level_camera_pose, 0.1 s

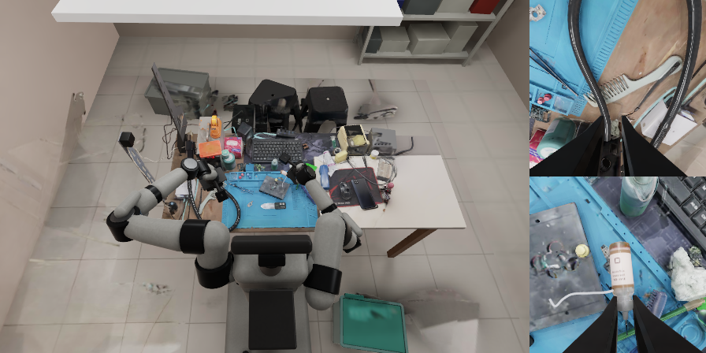R 124 1167 693, -32 89 32, 62 -6 78, 13. L -216 1067 575, -4 100 8, -87 0 -49, 15. Camera 1228, 0 86 51, 100 0 0
R531792423468589532562494578013 L446767394496600508413500451015

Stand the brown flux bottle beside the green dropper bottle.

R531791425476591534545479587000 L446767394496600507413500451017
